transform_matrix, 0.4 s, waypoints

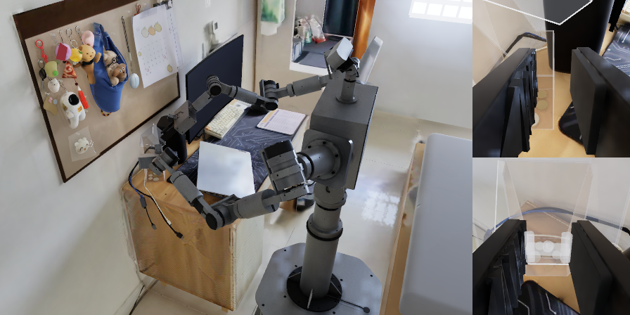R 656 -11 218, 65 36 -67, 49 -87 1, 25. L 635 72 174, 46 -79 -41, -86 -50 -1, 20. Camera -168 1226 1098, 31 -77 -56, -93 -37 0
right matrix: 0.578 0.492 0.651 0.656 0.333 -0.870 0.363 -0.011 0.745 0.006 -0.667 0.218; gripper: 0.025
left matrix: 0.203 -0.863 0.462 0.635 -0.356 -0.505 -0.786 0.072 0.912 -0.005 -0.410 0.174; gripper: 0.020

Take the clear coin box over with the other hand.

right matrix: 0.580 0.492 0.649 0.656 0.327 -0.871 0.367 -0.010 0.746 -0.001 -0.666 0.219; gripper: 0.011
left matrix: 0.191 -0.871 0.452 0.643 -0.344 -0.491 -0.801 0.061 0.920 -0.002 -0.393 0.172; gripper: 0.019
